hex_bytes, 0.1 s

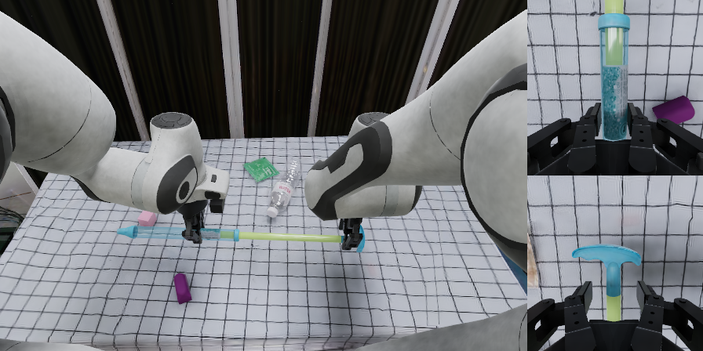R 191 650 459, 0 100 -1, -4 -1 -100, 49. L -163 658 475, 0 100 0, -4 0 -100, 28. Camera 759, 0 70 71, 100 1 0

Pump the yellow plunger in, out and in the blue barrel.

80080682180E810802E57800800800800800800FF6
